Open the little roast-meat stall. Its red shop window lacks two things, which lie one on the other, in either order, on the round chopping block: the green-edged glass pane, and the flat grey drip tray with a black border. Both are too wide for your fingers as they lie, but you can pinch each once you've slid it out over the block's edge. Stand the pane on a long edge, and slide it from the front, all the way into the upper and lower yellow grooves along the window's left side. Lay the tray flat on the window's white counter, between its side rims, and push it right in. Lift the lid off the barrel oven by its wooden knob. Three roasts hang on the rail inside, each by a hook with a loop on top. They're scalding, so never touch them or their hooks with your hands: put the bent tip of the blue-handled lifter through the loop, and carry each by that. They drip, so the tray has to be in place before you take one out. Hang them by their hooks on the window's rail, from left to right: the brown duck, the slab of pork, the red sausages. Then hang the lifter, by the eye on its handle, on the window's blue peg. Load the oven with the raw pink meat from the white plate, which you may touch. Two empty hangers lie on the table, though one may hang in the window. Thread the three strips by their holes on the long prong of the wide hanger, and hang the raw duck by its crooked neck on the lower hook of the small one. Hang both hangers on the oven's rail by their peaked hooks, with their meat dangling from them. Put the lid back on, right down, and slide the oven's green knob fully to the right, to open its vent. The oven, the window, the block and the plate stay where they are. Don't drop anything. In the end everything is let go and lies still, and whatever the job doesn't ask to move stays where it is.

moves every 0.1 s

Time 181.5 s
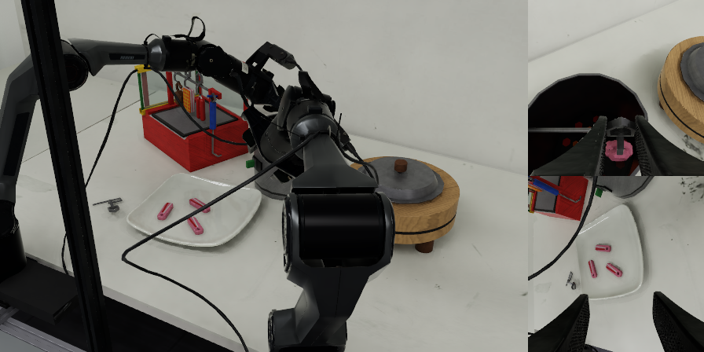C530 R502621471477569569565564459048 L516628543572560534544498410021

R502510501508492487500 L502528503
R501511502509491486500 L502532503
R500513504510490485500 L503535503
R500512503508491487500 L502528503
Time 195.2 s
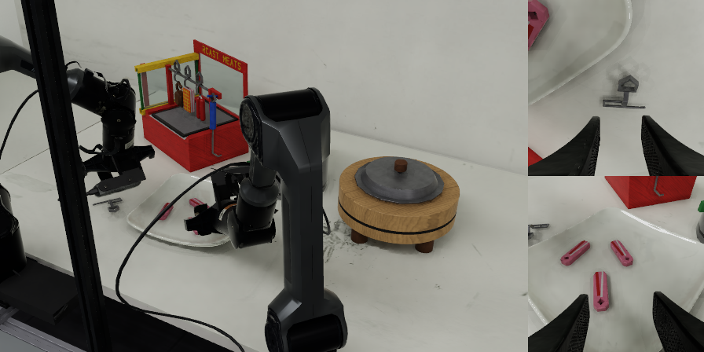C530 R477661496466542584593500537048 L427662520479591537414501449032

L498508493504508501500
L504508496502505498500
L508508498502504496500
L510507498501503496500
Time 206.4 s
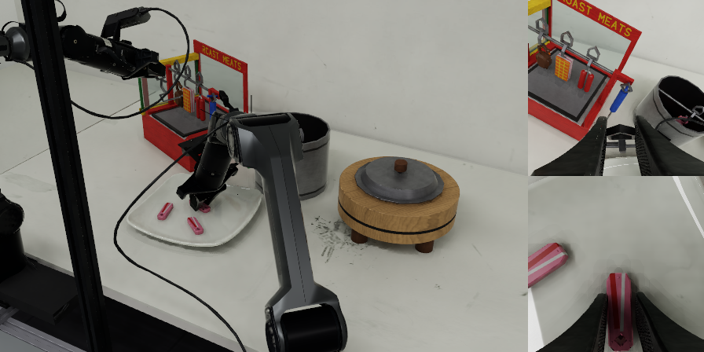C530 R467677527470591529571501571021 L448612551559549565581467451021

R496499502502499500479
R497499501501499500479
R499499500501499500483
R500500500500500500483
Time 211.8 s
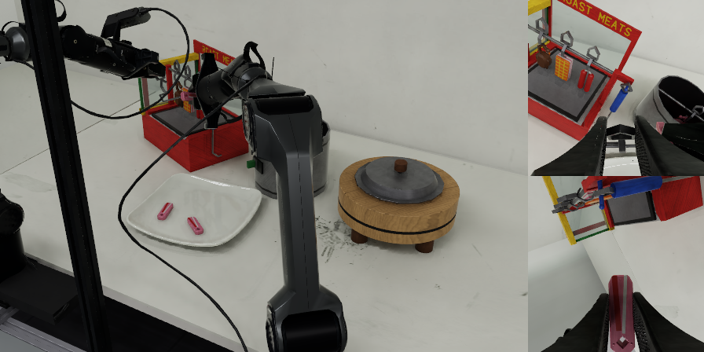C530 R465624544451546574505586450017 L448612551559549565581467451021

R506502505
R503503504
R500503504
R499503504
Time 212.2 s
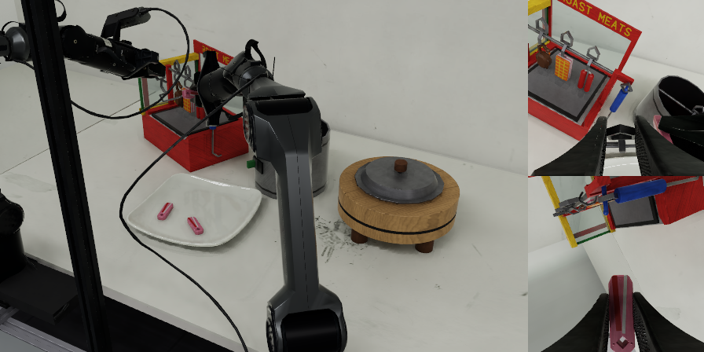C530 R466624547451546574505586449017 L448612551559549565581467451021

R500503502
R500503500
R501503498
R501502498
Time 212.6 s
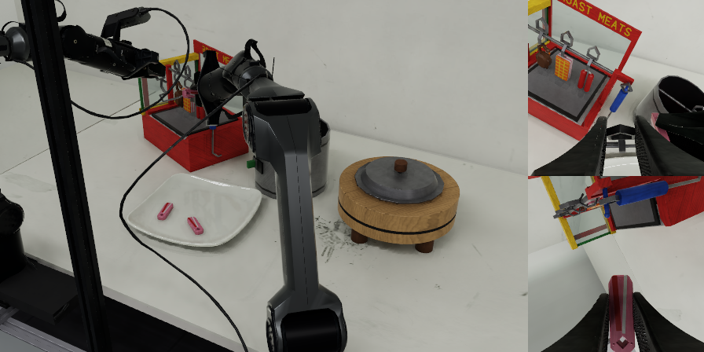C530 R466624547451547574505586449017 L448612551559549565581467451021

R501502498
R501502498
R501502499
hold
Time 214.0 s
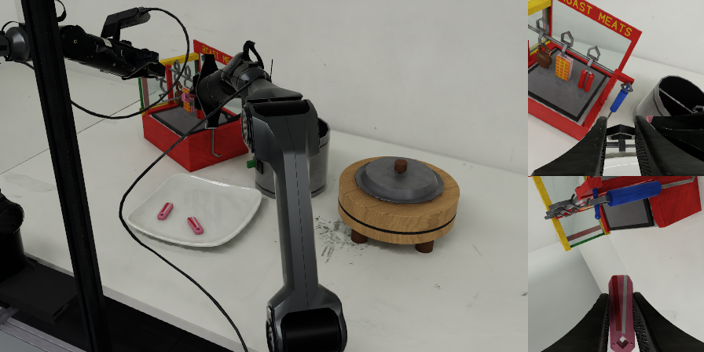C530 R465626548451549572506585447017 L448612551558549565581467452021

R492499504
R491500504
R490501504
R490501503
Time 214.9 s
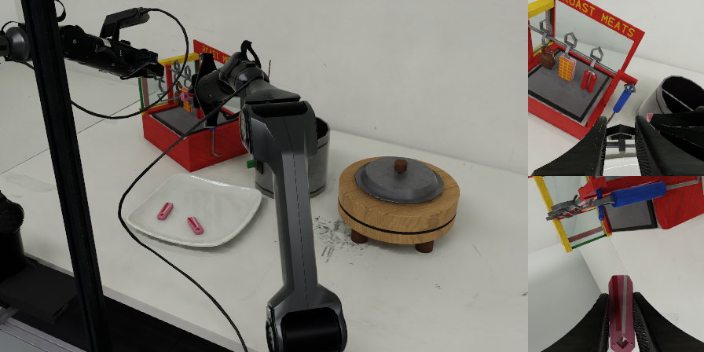C530 R464626549452549573506585448017 L447612552558549565582468452021

R492501500 L502499499
R493501500 L503500499
R494501499 L503500498
R494501499 L503499498
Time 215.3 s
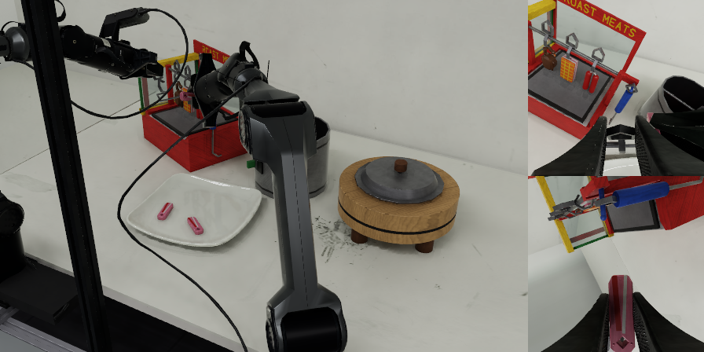C530 R464626550453548574506586449017 L447612552557549566582469452021

R495500499 L503499498
R495500498 L503499498
R495500498 L503500498
R495501498 L503499498
R495501498 L503499498
R495501498 L503499498
R495501498 L503499498
R495501498 L503499498
R495501498 L503500498
R501499496 L503500498
R507497493 L503499498
R511495491 L503499498
R514494490 L502499499
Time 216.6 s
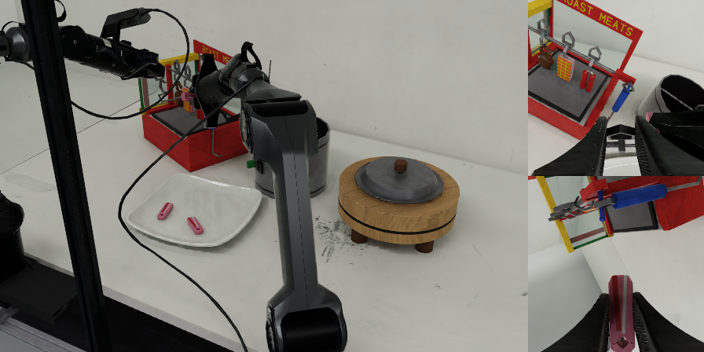C530 R465626549452548574506586449017 L448612551558549565581468451021

R511494492
R512493492 L498500502
R513493492 L497500503
R515493492 L497500503
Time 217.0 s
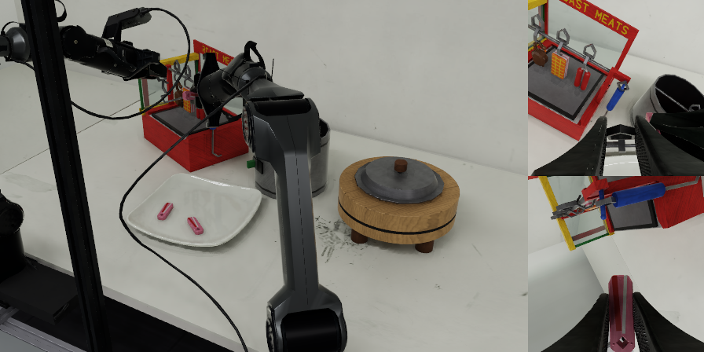C530 R466625547451547574505586449017 L449612550560549564580466451021

R515494493 L496500504
R511497496 L496500504
R509499498 L496500503
R506500500 L497500502
R506500500 L498500502
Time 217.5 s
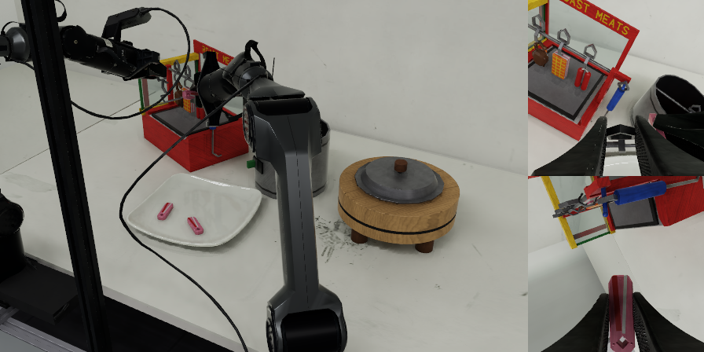C530 R466624547451547574505586449017 L449612551559549564581466452021

R507499500 L498500502
R508498500
R508497500
R509497499
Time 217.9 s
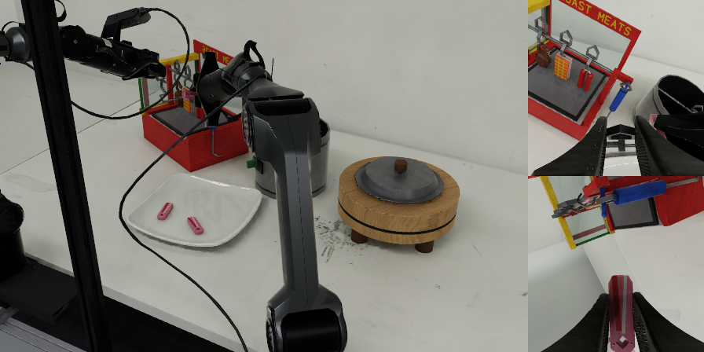C530 R465624547451547574505586449017 L448612551559549565581467451021

R509498499
R508498499
R507498499
R506497500
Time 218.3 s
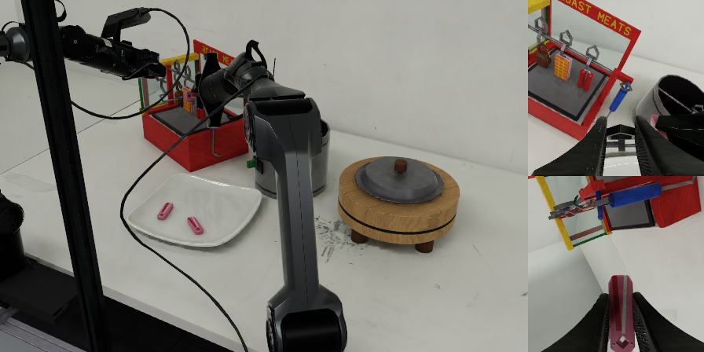C530 R466625547451548573506585448017 L448612551559549565581467451021

R503496500
R501497499
hold
hold
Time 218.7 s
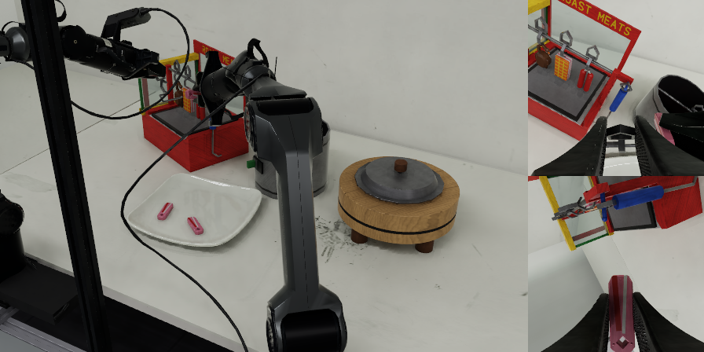C530 R467624547451548573506585448017 L448612551559549565581467451021

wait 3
R497502500
R495503501
R494503501
R492504502500502500490
R491504503
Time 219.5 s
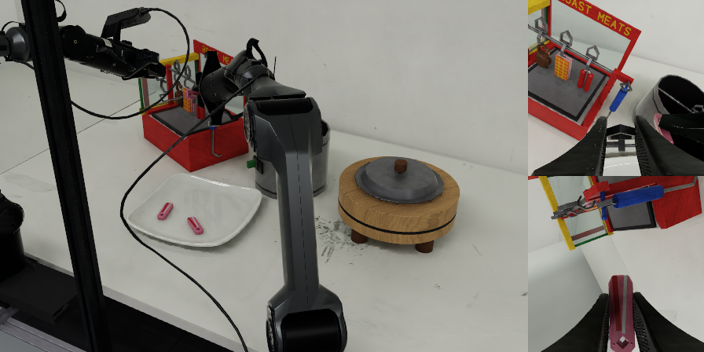C530 R467624546452548573507585449017 L448612551559549565581467451021

R491504504
R492505505
R492504506
R492504506
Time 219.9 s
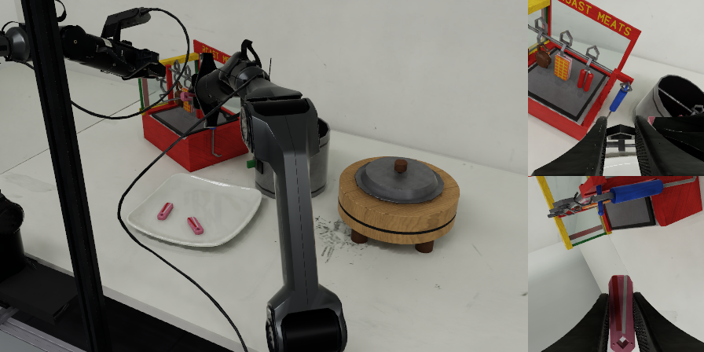C530 R464625547452548573507585448017 L448612551559549565581467451021

R492503506
R492504506
R491504506
R492504505
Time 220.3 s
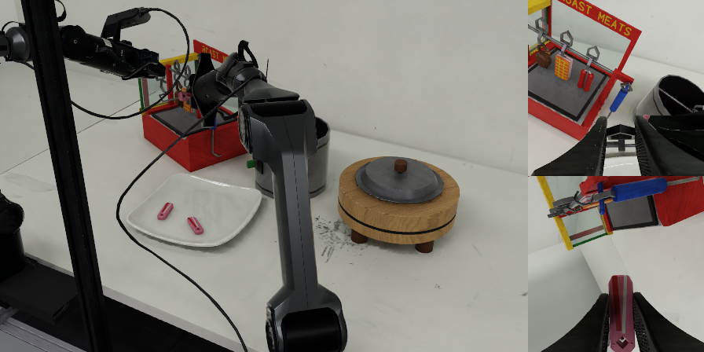C530 R463626548453548574506585448017 L448612551559549565581467451021

R494503503
R495503502
R495503502
R495502502
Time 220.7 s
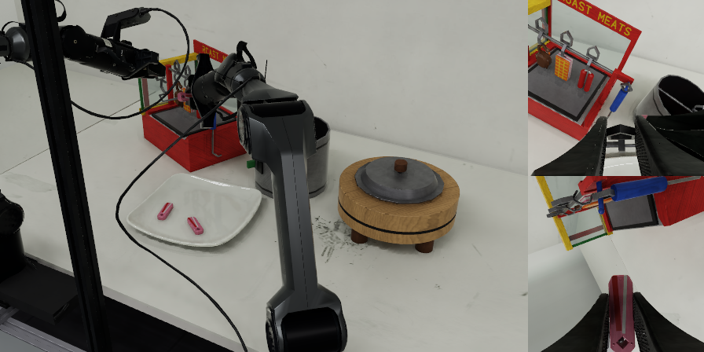C530 R463626548453548574506585448017 L448612551559549565581467451021

R496502502
R497501501
hold
hold
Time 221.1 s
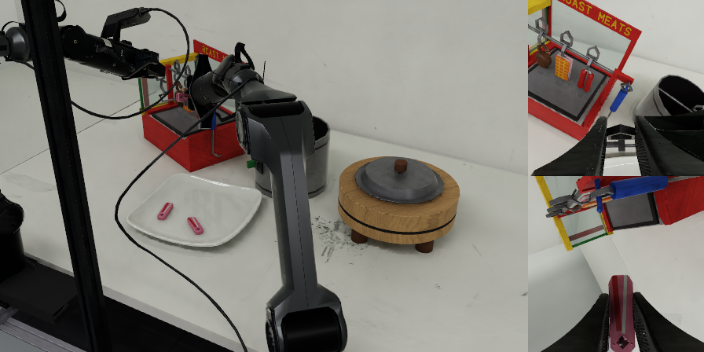C530 R462627549453548574505585448017 L448612551559549565581467451021

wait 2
R496502503
R492504507499499500490
R487506510
R484508510
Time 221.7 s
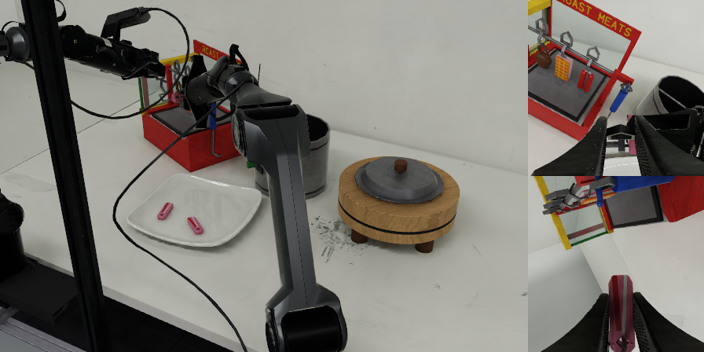C530 R459628552452548574506586449017 L448612551559549565581467451021

R485508508
R487506507
R493504504499500500514
R498502501499500500514
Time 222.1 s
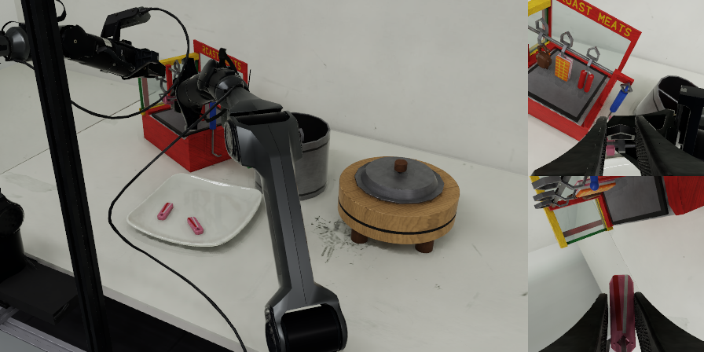C530 R454630554452548574505585448024 L448612551559549565581467451021

R501501500499500500511
R502501500
R502500500
R502501499
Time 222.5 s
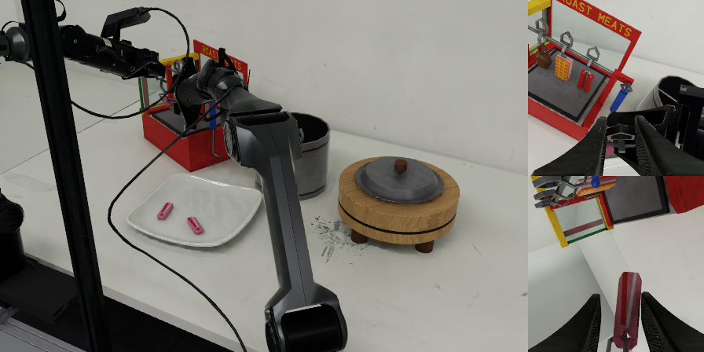C530 R454630554452548574505585448030 L448612551559549565581467451021

R510494489500500499500
R519487479
R517487482
R517482483503496494500
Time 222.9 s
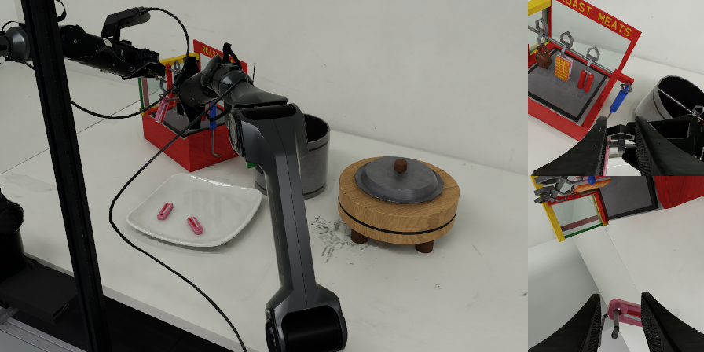C530 R456627548452549573508585448030 L448612551559549565581467451021

R516481481503492489500
R515480475503487485500
R515479472503485483500
R514483472503484481500
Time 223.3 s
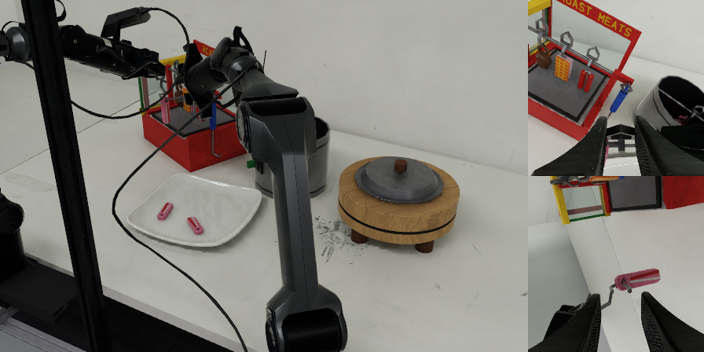C530 R460619541449553568526585453030 L448612551559549565581467451021

R514487473503484480500
R513491474503484480500
R512491475503484481500
R510496476504484481500
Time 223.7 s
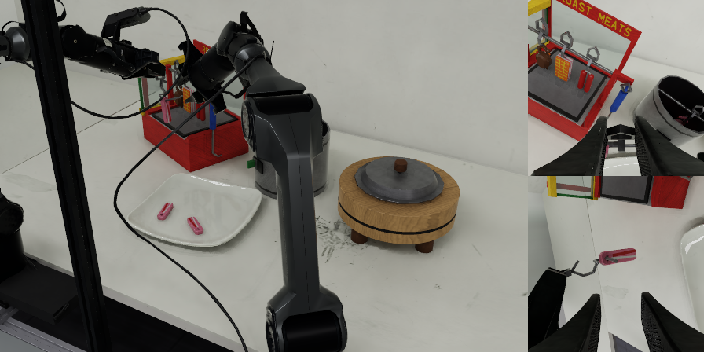C530 R463617533449562559550578462030 L448612551559549565581467451021

R509500476504484481500
R508505477504484481500
R508512476503483481500
R508517477502483481500
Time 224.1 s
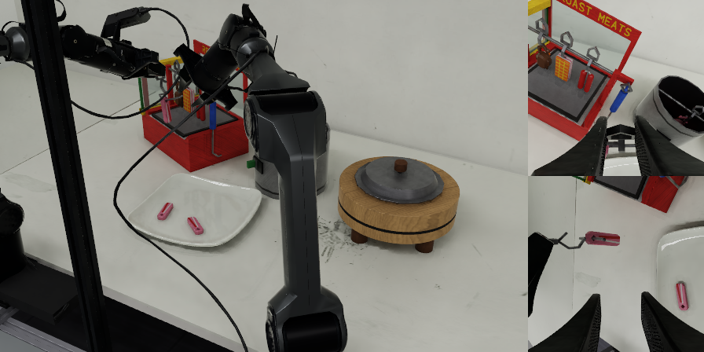C530 R465616527451568555568569474030 L448612551559549565581467451021

R506519477502483481500
R505521477502483481500
R504522476502483481500
R504524477503483481500
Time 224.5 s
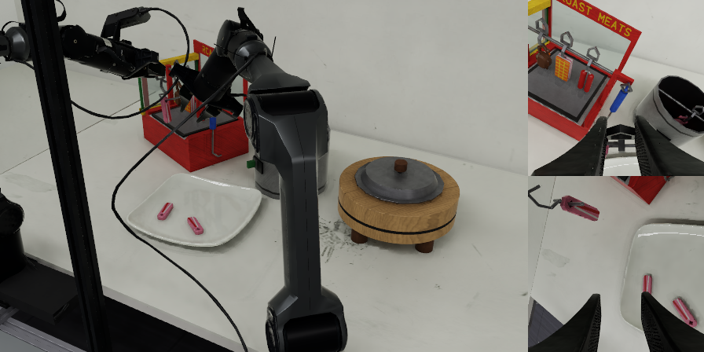C530 R467623520457577547585552492030 L448612551559549565581467451021

R504526479503483481500
R504530480504483481500
R503533482504483482500
R502537484504483482500
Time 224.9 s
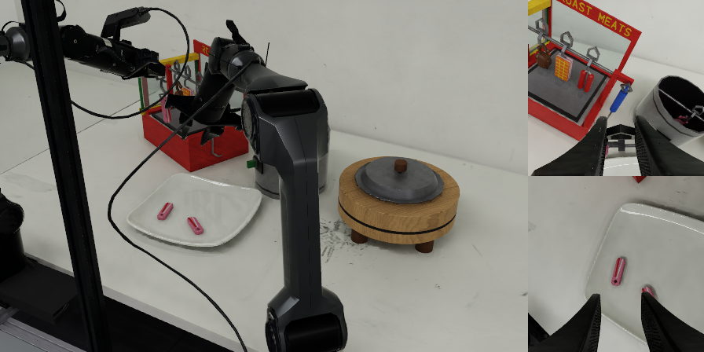C530 R468633513465584541594534510030 L448612551559549565581467451021

R501539486505484483500
R501528491504489488500
R501529492504489489500
R500532492504489489500
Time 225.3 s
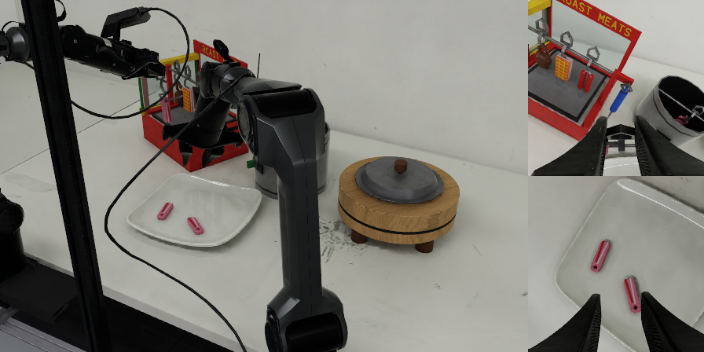C530 R468644509472588539595520524030 L448612551559549565581467451021

R499533492503489489500
R499536491503489489500
R499537492503490489500
R500536493503490490500
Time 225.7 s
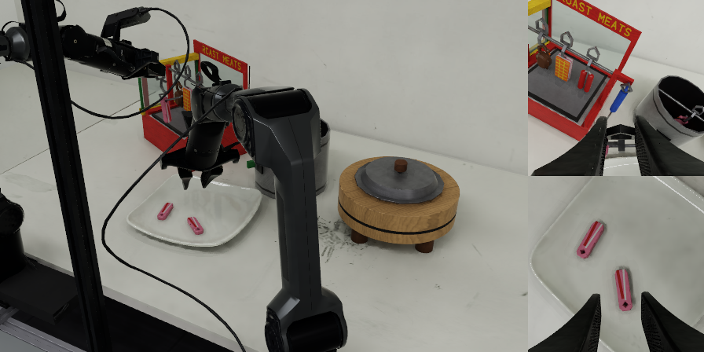C530 R468654506478590538593508535030 L448612551559549565581467451021

R500528495502492492500
R500523497501495495496
R500520498501497497500
R500519498
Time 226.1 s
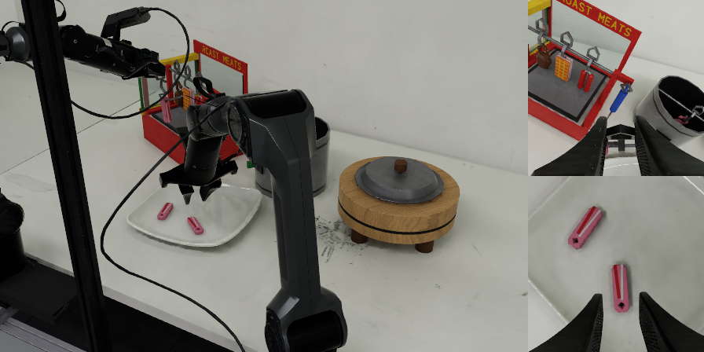C530 R468660505481590538592502540026 L448612551559549565581467451021

R500518498
R500516498500499499500
R500515498
R500514497500499499500
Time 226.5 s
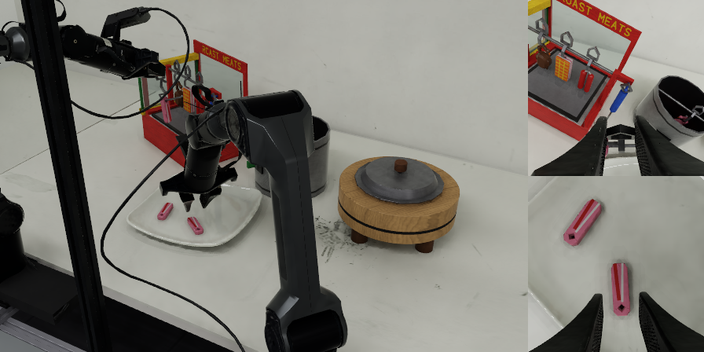C530 R467664505481590538591502541026 L448612551559549565581467451021

R500514497
R501512497500499499500
R501509498
R501507498
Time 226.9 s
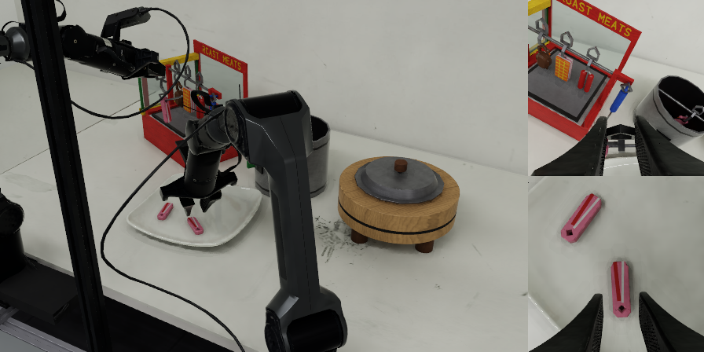C530 R467666505481590539591501542026 L448612551559549565581467451021

R500506498
R500506498
R501506498
R501504498
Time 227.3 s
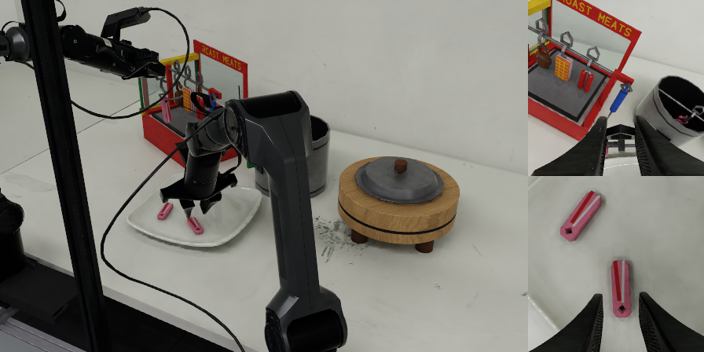C530 R468667504482590538591501542026 L448612551559549565581467451021

R501502499
hold
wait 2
R499509505500499500500
R499518510500497500500
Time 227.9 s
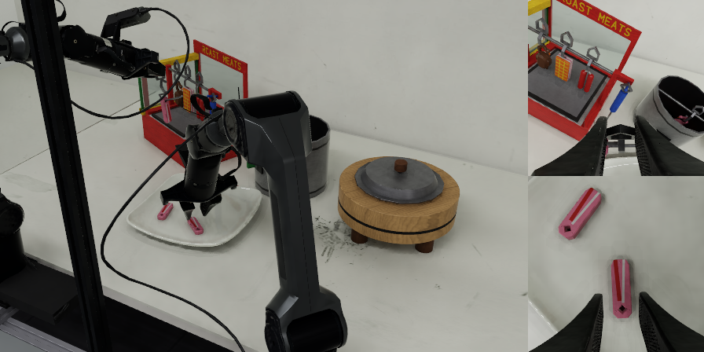C530 R467669505482591538590500543026 L448612551559549565581467451021

R498522512
R496519513
R497510513
R497505513
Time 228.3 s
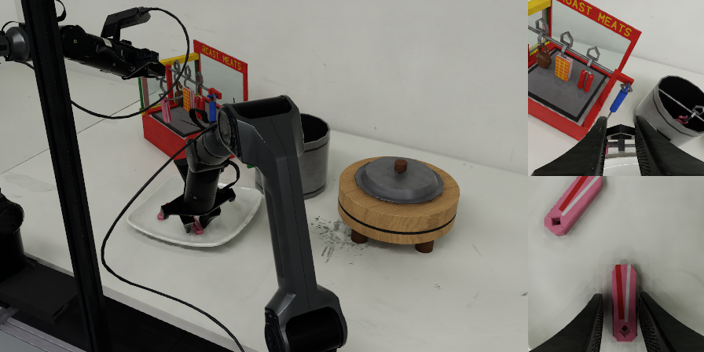C530 R466677506482591536589500546026 L448612551559549565581467451021

R498499510502500501494
R499497508502501501494
R500497506
R500497505
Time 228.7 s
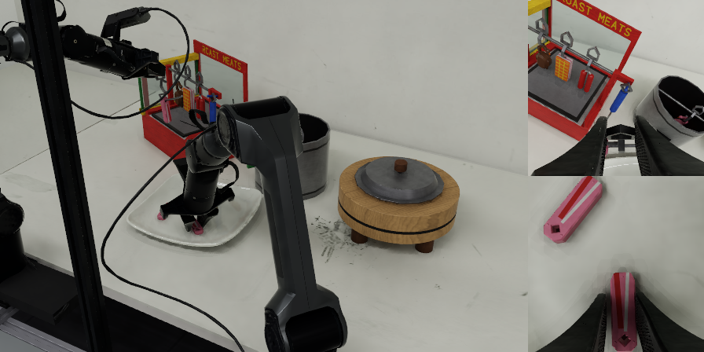C530 R466677507481591537589500546021 L448612551559549565581467451021

R501498505
R500497505
R501497504501500501479
R501498503501500501479
R501498502500500500484
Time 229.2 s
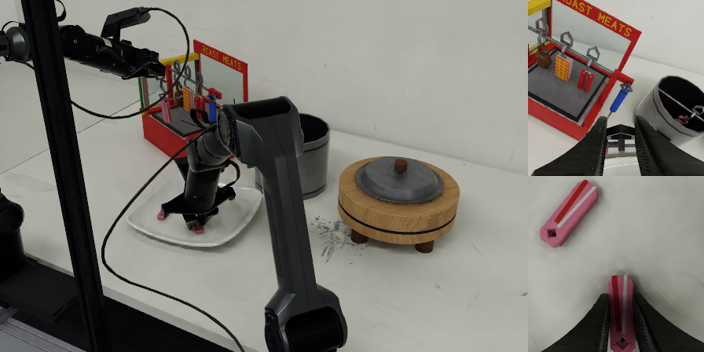C530 R466677508481591538589500545017 L448612551559549565581467451021

R499499501500500500484
R499499500500500500484
R500488498
R501477498
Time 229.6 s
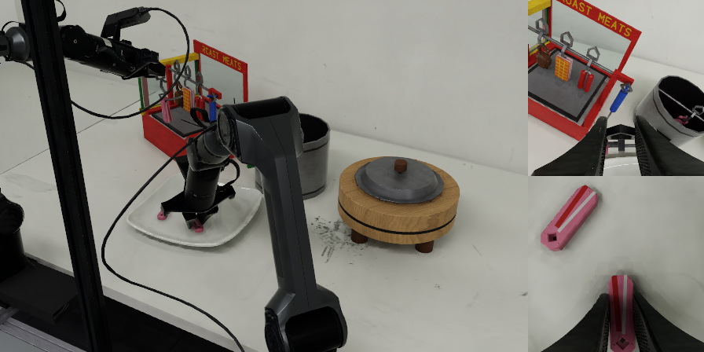C530 R466676509481591538589500545017 L448612551559549565581467451021

R501469501498504504490
R501467505498507508490
R503470510497512513490
R503473512496514516490
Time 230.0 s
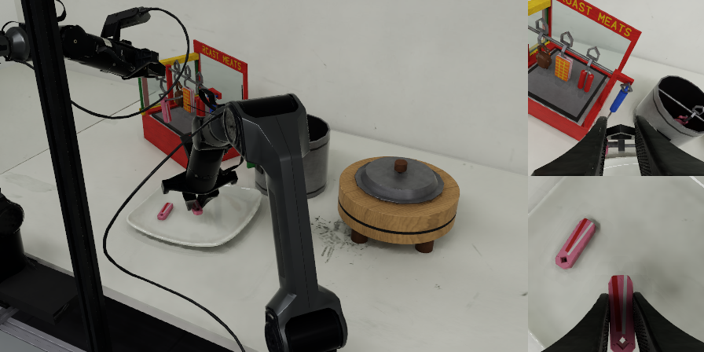C530 R466667511477589539592507538017 L448612551559549565581467451021

R503474513496515517490
R503474513496515518490
R502474513496515518490
R502473513496516518490
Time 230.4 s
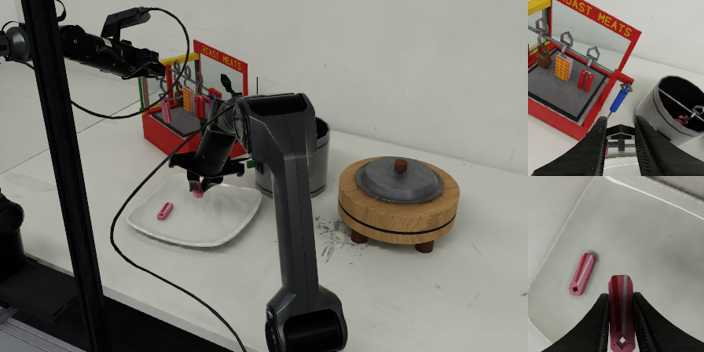C530 R468660517466585541594528519017 L448612551559549565581467451021

R501474513496516519490
R501474513495517519490
R501474513495516519490
R501473514496516519490
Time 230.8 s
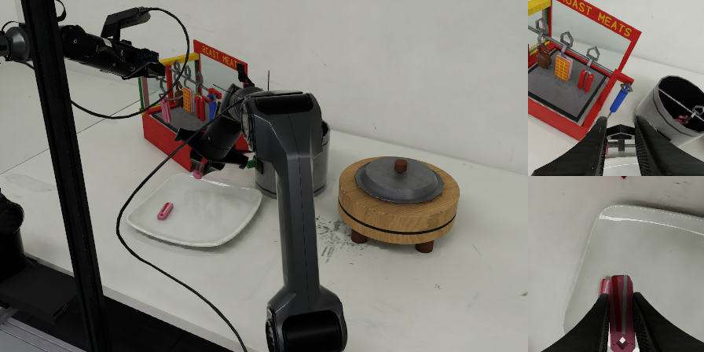C530 R469652523458579545588547499017 L448612551559549565581467451021

R502475513496516519490
R501475513495516519490
R502475514496516519490
R502474515496516519490
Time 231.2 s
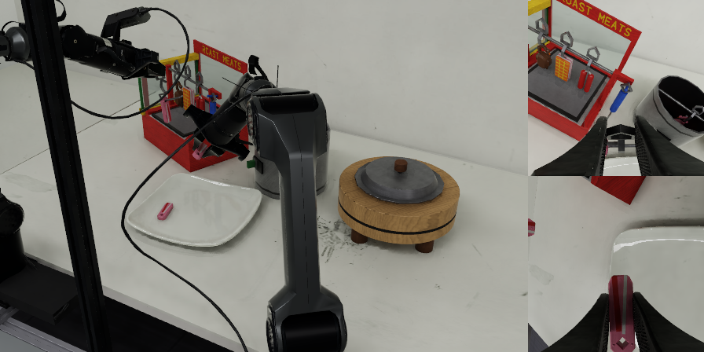C530 R470644528452571552575564482017 L448612551559549565581467451021

R502476515496516519490
R502475515496516519490
R502476516496516519490
R502476517496516519490
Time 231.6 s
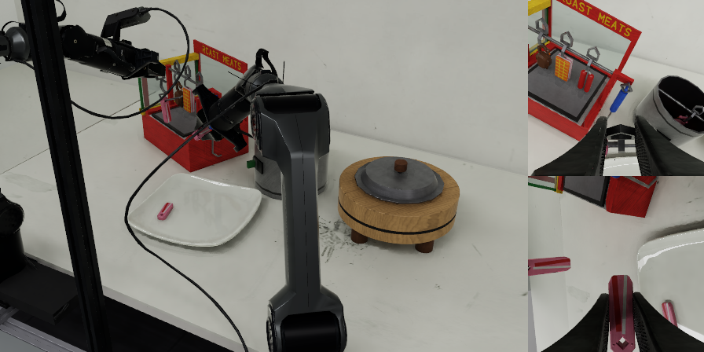C530 R470638533449564557559574469017 L448612551559549565581467451021

R503476517496517519490
R503476517497517519490
R503476517497517519490
R504476518497517519490
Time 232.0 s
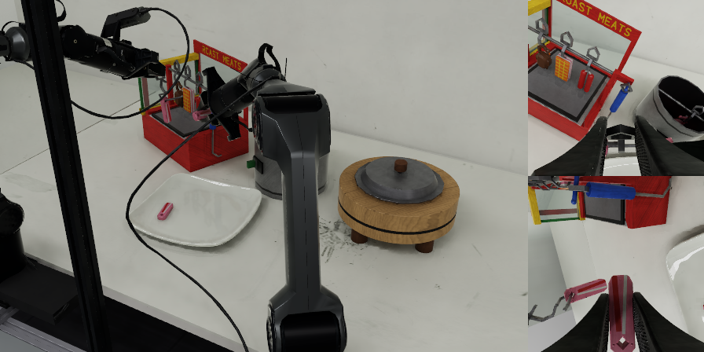C530 R471630539448555565533583456017 L448612551559549565581467451021

R502477518497516518490
R500478517497515518490
R496486513498511513490
R494493509499506508490
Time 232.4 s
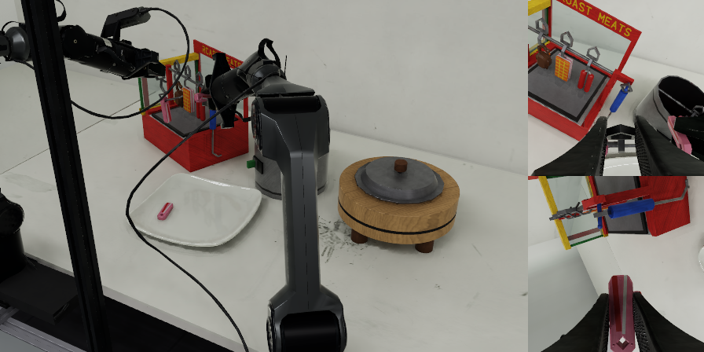C530 R472624544451549572511586450017 L448612551559549565581467451021

R491498507499503504490
R489500505
R488499505500501501490
R490499504
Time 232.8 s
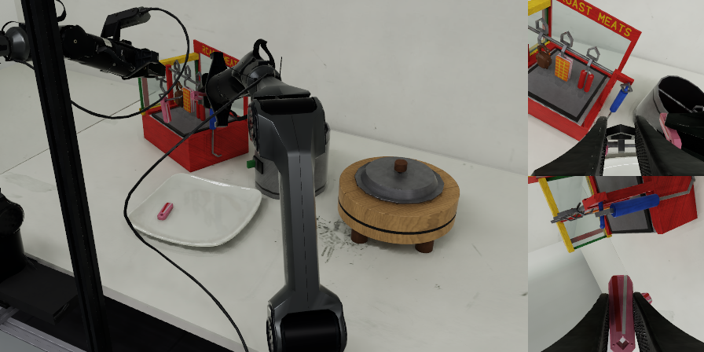C530 R470625546451548573507585448017 L448612551559549565581467451021

R493499503
R495499501
R496499500
R496498499
R496498499
